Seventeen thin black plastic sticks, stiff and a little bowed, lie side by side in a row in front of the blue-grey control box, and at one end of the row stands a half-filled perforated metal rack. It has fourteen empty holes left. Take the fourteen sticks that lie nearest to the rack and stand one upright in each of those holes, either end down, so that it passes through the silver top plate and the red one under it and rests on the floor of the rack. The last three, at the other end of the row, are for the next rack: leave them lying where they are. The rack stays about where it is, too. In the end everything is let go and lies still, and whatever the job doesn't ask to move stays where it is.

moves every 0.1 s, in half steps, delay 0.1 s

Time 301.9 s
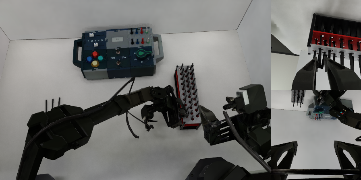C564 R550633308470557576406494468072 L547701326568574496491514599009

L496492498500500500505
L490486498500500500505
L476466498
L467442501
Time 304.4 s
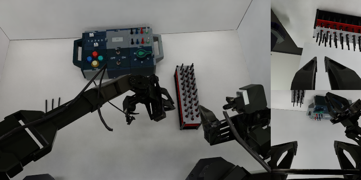C564 R550633308470557576406494468072 L532679325567574496491514599013

hold
hold
hold
hold
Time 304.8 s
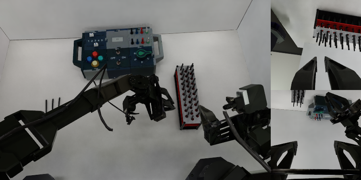C564 R550633308470557576406494468072 L532679325567574496491514599013

hold
hold
hold
hold
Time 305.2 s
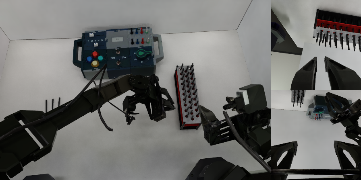C564 R550633308470557576406494468072 L532679325567574496491514599013

done
